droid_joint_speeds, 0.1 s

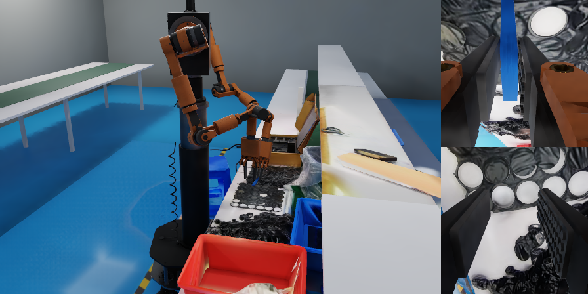R joints 109 -79 -117 -92 18 104 -39, 273 -222 147, -1 0 -100, 92 -40 0, 34. L joints -106 -109 145 -48 -32 59 -111, 326 -91 78, -20 -46 -87, 92 -39 0, 12. Torso joints 191. Base. Camera 128 -1903 909, 0 94 -34, 100 0 0

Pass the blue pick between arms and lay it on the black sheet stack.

[0.00, 0.00, 0.00, 0.00, 0.00, 0.00, 0.00, 0.52, -0.20, 0.17, -0.64, 0.25, -0.01, 0.13, 0.67, 0.94, 0.000, 0.000, 0.000, 0.00]
